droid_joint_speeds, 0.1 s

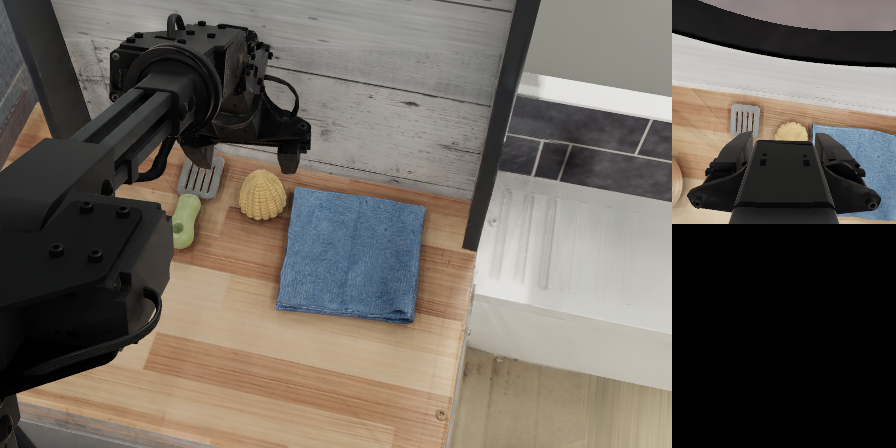R joints 4 21 9 3 41 -7, 399 33 66, 27 4 -96, 15 -99 0, 56. Camera 12 -129 607, 53 13 -84, 23 -97 0

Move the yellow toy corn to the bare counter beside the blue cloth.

[0.00, -0.01, -0.01, 0.00, 0.02, 0.01, 0.00]
